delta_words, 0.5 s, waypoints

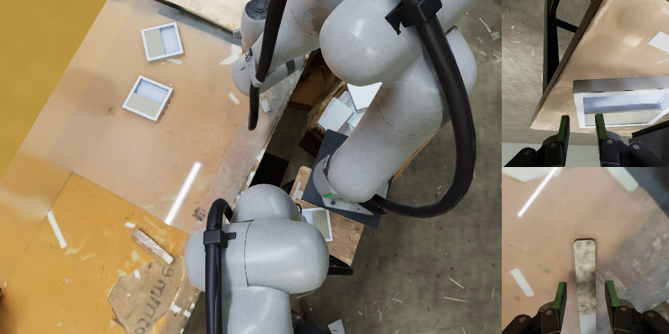R 21 968 507, 0 100 0, 94 0 35, 46. L 200 1182 21, 58 82 5, -9 0 100, 32. Camera 1007, 0 97 23, 100 0 0

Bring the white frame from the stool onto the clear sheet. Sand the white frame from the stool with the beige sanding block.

R left 1 down 21 away 2 ccw 1 open 1 L right 11 down 25 tipaway 0 close 1
